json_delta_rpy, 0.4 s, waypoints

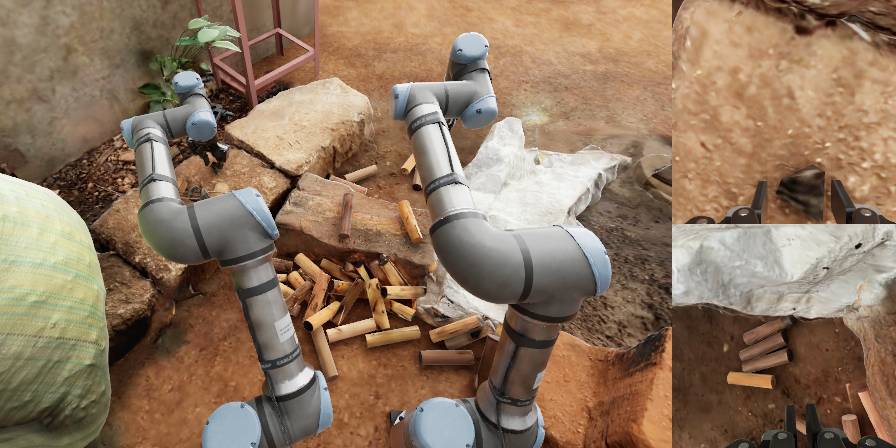R 744 -332 348, 25 -14 -96, -79 55 -28, 11. L 804 380 151, 0 0 -100, -31 -95 0, 47. Camera -103 31 1100, 57 -4 -82, -3 -100 3

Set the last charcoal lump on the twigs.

{"right": {"position": {"x": 0.0, "y": 0.0, "z": 0.2}, "rotation": {"roll": 0.1, "pitch": 0.0, "yaw": -0.1}}, "left": {"position": {"x": -0.1, "y": -1.1, "z": -7.6}, "rotation": {"roll": -0.1, "pitch": -0.1, "yaw": -0.2}}}
